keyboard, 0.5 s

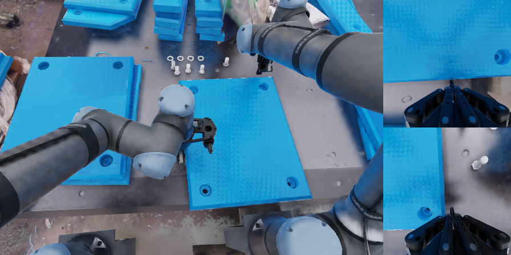R 319 717 593, 0 100 -5, -6 5 100, 0. L 2 707 234, 4 100 -4, 6 -4 -100, 0. Camera 753, 5 91 42, 100 -5 0

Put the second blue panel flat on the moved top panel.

R> a2 r38 w3 x1 L> r38 w1
